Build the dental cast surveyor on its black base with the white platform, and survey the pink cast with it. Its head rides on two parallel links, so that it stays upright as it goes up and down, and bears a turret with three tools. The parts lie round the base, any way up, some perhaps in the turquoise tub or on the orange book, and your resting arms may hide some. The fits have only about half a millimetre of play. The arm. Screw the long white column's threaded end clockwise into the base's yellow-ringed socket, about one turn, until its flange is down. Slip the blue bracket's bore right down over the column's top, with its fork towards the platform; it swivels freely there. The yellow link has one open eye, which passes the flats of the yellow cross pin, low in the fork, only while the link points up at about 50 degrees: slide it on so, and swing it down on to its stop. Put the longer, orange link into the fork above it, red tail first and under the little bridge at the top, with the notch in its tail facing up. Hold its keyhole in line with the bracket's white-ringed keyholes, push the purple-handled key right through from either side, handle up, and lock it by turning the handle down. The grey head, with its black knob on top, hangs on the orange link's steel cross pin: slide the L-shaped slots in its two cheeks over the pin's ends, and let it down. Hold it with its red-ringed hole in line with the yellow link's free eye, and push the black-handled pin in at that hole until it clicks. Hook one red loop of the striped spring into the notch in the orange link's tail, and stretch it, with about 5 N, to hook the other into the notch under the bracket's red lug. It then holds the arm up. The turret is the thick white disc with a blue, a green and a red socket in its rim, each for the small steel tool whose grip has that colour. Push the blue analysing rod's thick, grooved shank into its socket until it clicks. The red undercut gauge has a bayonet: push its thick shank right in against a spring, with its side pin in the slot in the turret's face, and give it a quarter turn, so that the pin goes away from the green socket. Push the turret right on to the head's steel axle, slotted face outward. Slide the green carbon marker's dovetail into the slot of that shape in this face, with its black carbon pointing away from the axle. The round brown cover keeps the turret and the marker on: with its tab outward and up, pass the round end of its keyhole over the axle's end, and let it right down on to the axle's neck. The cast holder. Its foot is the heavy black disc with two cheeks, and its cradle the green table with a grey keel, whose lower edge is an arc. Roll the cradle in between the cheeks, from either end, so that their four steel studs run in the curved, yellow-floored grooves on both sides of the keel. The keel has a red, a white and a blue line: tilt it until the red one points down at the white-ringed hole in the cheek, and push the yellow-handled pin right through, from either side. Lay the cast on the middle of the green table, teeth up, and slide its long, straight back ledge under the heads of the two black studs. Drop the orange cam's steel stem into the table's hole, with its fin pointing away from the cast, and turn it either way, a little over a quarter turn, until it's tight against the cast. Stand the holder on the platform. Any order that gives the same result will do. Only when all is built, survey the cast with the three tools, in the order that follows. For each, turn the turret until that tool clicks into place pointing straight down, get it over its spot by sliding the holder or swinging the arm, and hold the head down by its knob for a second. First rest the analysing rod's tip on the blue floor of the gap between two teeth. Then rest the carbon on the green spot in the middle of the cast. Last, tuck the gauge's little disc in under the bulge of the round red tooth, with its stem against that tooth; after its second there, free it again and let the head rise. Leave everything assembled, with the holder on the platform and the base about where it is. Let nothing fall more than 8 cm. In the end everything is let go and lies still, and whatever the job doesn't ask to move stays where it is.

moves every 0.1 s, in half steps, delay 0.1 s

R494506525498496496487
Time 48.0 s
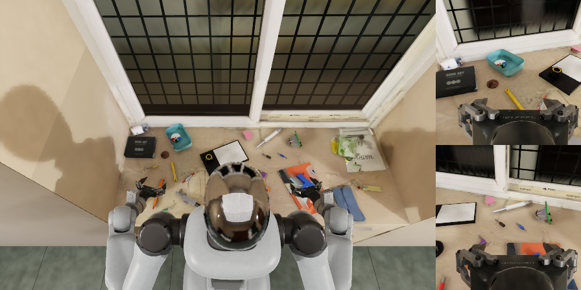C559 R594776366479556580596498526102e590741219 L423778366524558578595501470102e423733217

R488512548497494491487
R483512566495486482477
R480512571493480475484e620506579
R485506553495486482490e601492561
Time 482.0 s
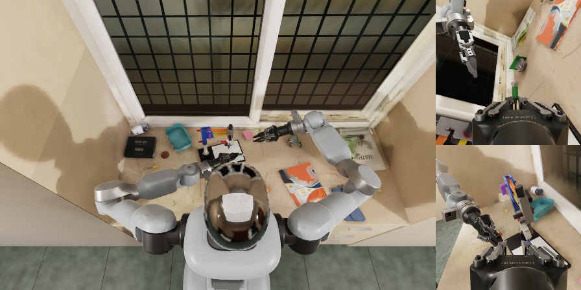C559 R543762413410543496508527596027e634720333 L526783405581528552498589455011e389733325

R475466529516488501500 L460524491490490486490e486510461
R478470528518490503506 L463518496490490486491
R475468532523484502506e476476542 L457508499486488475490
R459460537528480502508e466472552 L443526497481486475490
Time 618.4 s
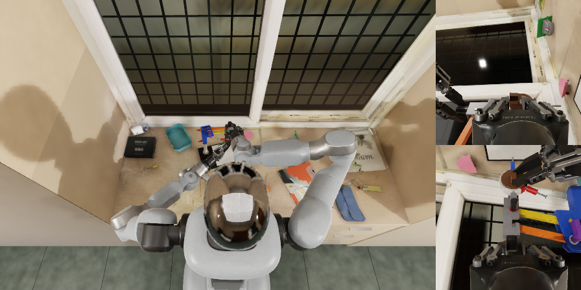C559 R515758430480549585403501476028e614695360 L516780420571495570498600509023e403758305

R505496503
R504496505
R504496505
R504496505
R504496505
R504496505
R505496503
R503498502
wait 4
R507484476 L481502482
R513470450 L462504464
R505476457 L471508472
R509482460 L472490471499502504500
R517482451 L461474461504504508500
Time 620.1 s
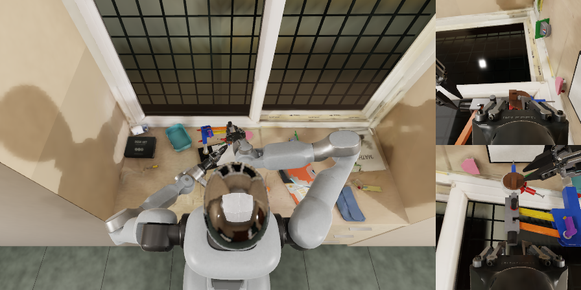C559 R518754424481548585403502477028e616693358 L511781415572496570498600509023e397755301

R517480444 L455474456506504509500
R529506455 L464466458508508510500
R546532466 L463458462511510515500
R555548467 L464454465515510518500
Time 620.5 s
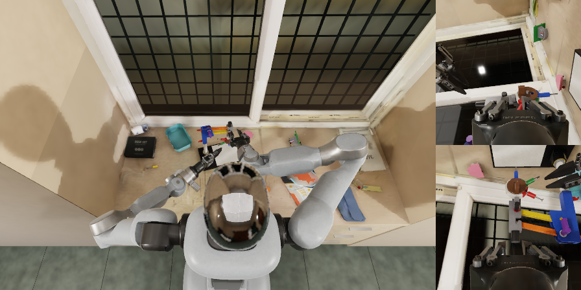C559 R523752415480547586403501477028e621693354 L502775407575498567490599514023e387745297

R550554477 L473460469513512516505
R546560486 L478464475512512518505
R550566491 L478462480513512519500
R533542494 L486476488509508511500
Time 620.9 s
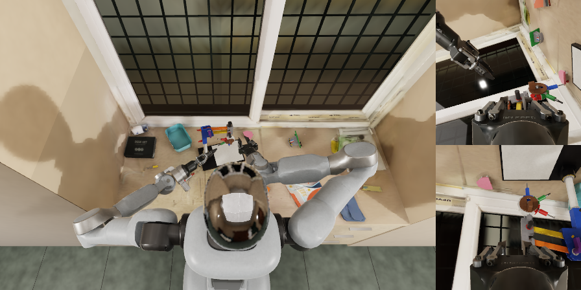C559 R532762412480547586403501476028e629696346 L496767401580502560479595524027e379732295

R534542497 L490480490508508510500
R537550499 L486478488509510516500
R554568499e531528456 L481468492513510519500
R534542500e521522470 L490480493509506511500e491478496
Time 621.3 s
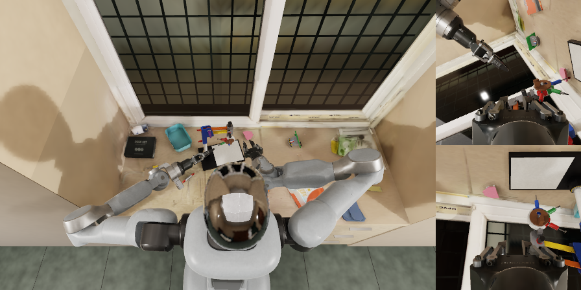C559 R538769412480548586403501476028e633698341 L494763399583505556473591531028e375724295

R536542498 L492482494508508513506
R537548499502498501500 L489480492512512518506
R548558497 L486472500515510518505
R546554493 L488472499515512520505
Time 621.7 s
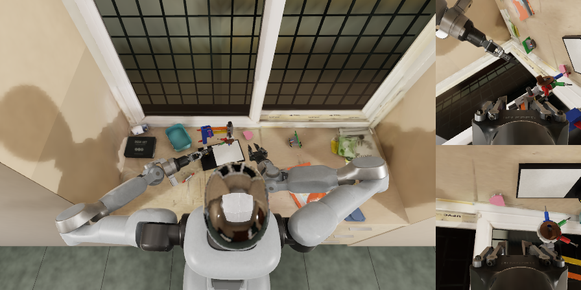C559 R545778412479547586403501476028e637702335 L492758398585511551465584541032e373718295

R543546491 L488470496518516527500
R530532492 L487464505521516529500
R514516498 L491470506519516528500
L495474511521516527500
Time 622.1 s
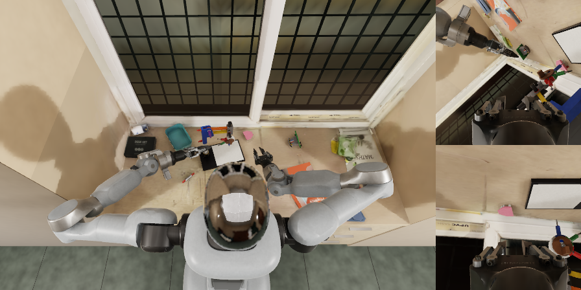C559 R553787411480548586403501477028e640703330 L490752397588521542456570557036e371710296

L495474514522516528500
L496476519521516527500
L500476522521516527500
L504480525521516527500
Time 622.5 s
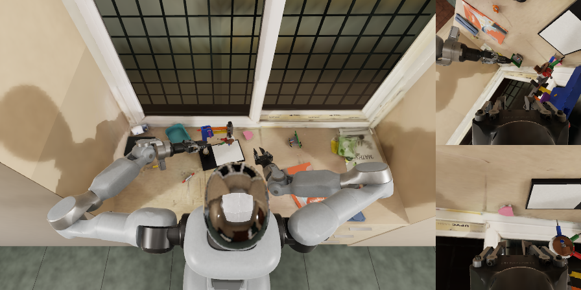C559 R553787411480548586403501477028e640703330 L489748398588532536452553570036e371710299

L506482526521516527500
L510486531521516527500
L512490535519516528500
L518496537518516527500
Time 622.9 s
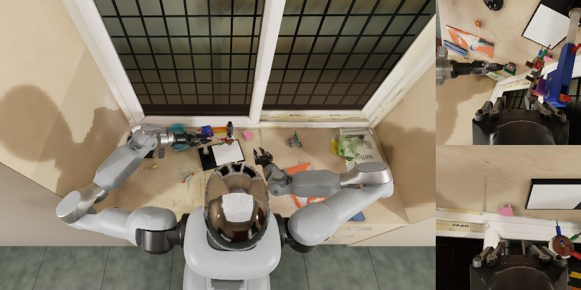C559 R553787411480548586403501476028e640703330 L491746404583547531453528584036e374715308

L521498539519516525500
L525506544519516525500e526490574
L530512548519516525500e528478578
L534522553519516525500
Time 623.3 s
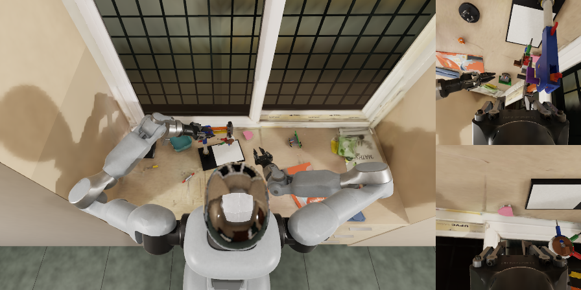C559 R553787411480548586403501476028e640703330 L495746412576558529460506592036e380718322

L541528553516514523500
L533524543510510517500
L532528537505506511500e529484549
L531534536504504508500e525482542
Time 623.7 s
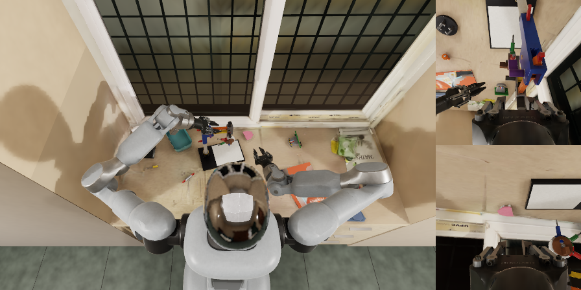C559 R553787411480548586403501476028e640703330 L502750420570565529469492595036e387717335

L528536529503502507500
L522528525502502504500
L513516516
L510514510e506486512
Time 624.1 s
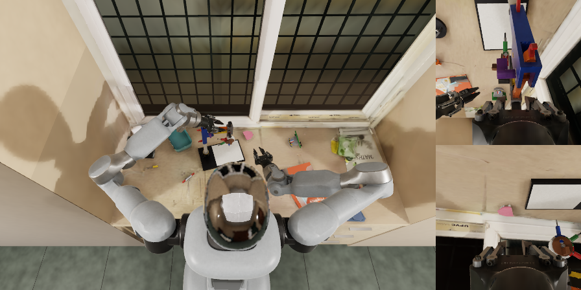C559 R553787411480548586403501476028e640703330 L508757426568568528472488595036e392715342

L513516506e504482512
L513518506
L510514507
L510512507
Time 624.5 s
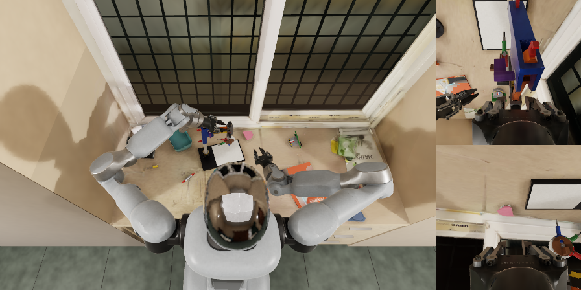C559 R553787411480548586403501476028e640703330 L510759427568568528472488595036e393713344

L508512506
L509514504e503482509
L509512504e502478511
L504508505
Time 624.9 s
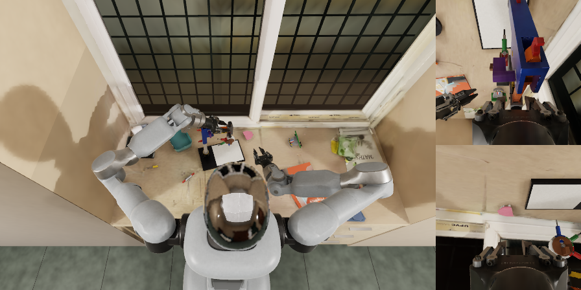C559 R553787411480548586403501476028e640703330 L513761428568567528472489595036e394712346

L502504504
hold
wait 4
L505508503496504502500
L511512505493506503500
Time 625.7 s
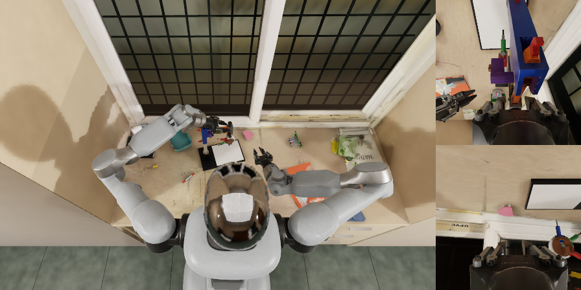C559 R553787411480548586403501476028e640703330 L513762428568568528473489595036e395711347

L509512509494506501500
L505510506
L504510505e506484509
L508510503e505482511
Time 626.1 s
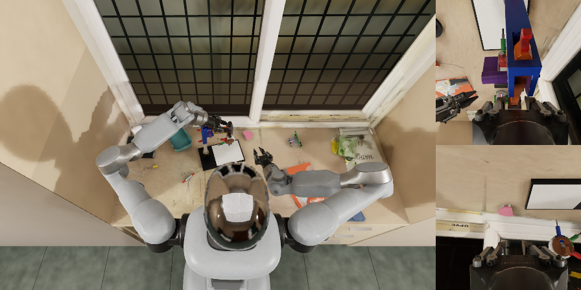C559 R553787411480548586403501476028e640703330 L516764429569569523476492597036e398710350

L505512503
L506510502
L504506501
L501504498
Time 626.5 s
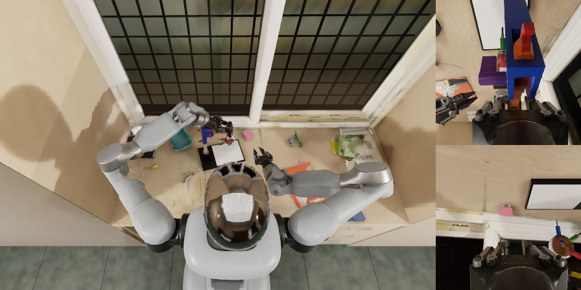C559 R553787411480548586403501476028e640703330 L517765430568569523476491597036e399708351

hold
hold
L500502500497500500495
L500502500497500500495
L498502499500500500492
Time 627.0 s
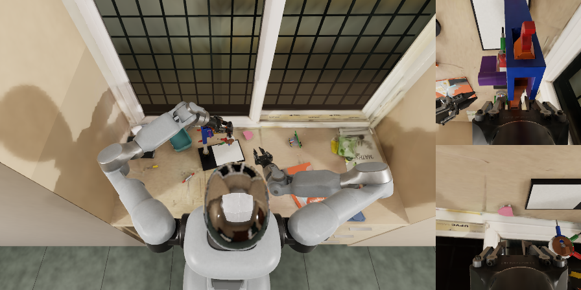C559 R553787411480548586403501476028e640703330 L517766430568569523476492597034e399709352

L498502499500500500492
L498502499500500500492
L498502499500500500492
L498502499500500500492
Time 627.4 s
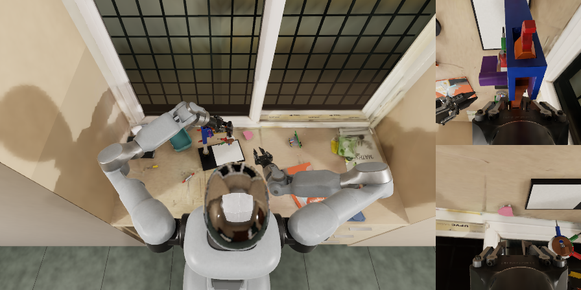C559 R553787411480548586403501476028e640703330 L517766430569569523476492597026e399709352

L497502500500500500495
L497500500500500500495
L498500499499500502506
hold
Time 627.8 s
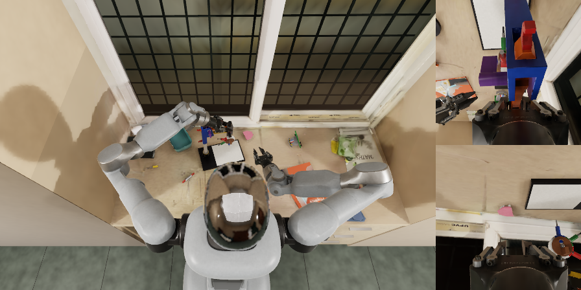C559 R553787411480548586403501476028e640703330 L517766430569569523476492597026e399709352

hold
hold
hold
L493502517500486500500
L487502532500474500500
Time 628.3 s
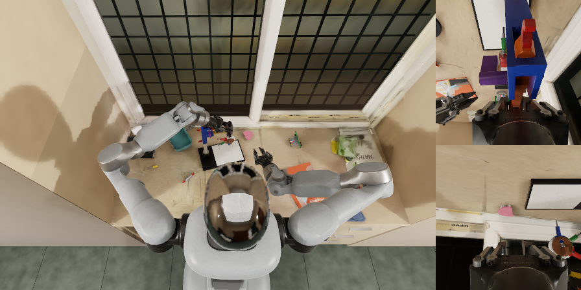C559 R553787411480548586403501476028e640703330 L517766431568569524474492596026e399709352

L486502534500470500500
L484500533500470500500
L483502532500470500500e495494497
L479502530500470500500e496486499
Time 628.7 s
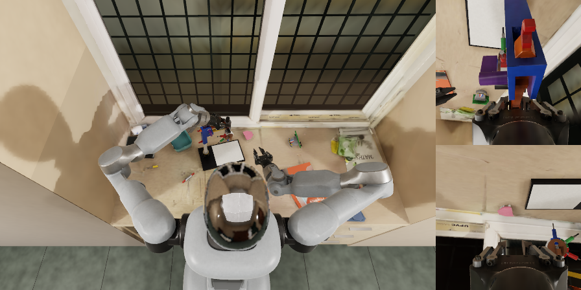C559 R553787411480548586403501476028e640703330 L514766438561569538454492588026e399712351

L477502530502470501500
L477500530500470500500
L477502526500472500500e502498501
L476502524500472500500e501488506
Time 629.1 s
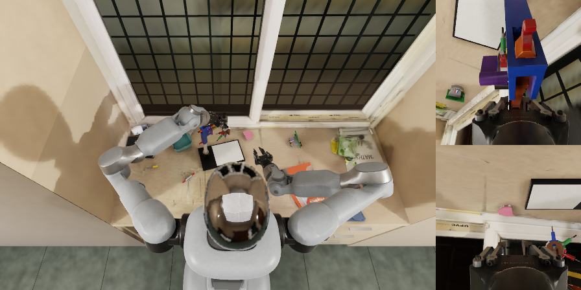C559 R553787411480548586403501476028e640703330 L510766445551569551435492576026e399712350

L473502525500470500500
L473502525500470500500
L475502519500470500500e507494507
L471502517500470500500e503482509
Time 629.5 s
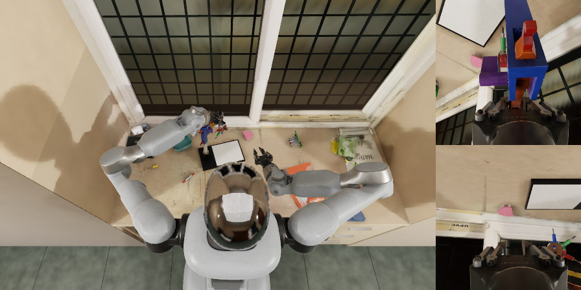C559 R553787411480548586403501476028e640703330 L504766451539569561420492559026e400712351

L467502516499472502500
L470502515500472500500
L468502514500470500500
L469502510500470500500e511486512
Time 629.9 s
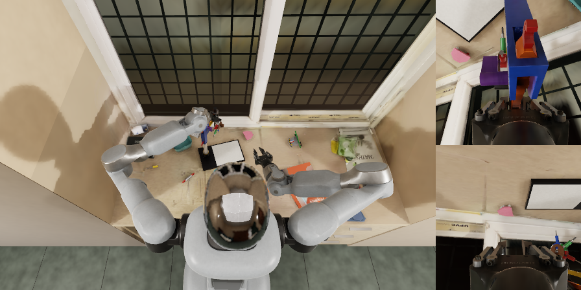C559 R553787411480548586403501476028e640703330 L497766456524569568409492540026e402711353

L467502509500470500500e510480514
L464502509500472500500
L467502506500472500500
L462502505500470500500
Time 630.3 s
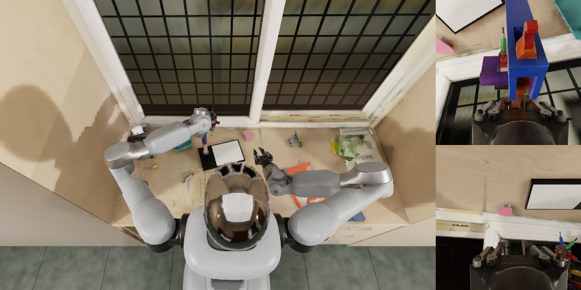C559 R553787411480548586403501476028e640703330 L489766458508569572402491520026e404710355

L464502502498470499500
L464502502498468499500
L480502501500482500500
L484502499501486498500
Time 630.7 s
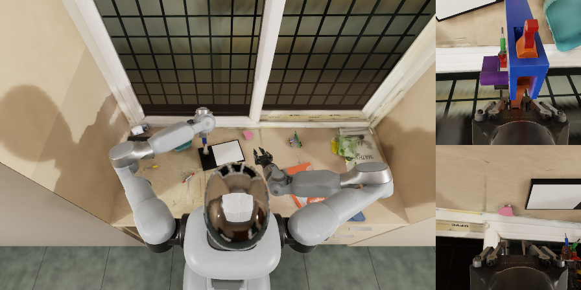C559 R553787411480548586403501476028e640703330 L482766459493569572400491499026e407712357

L476502496500480497500
L479502495498480499500
L492502497500490500500
L492502497500492500500e503486507
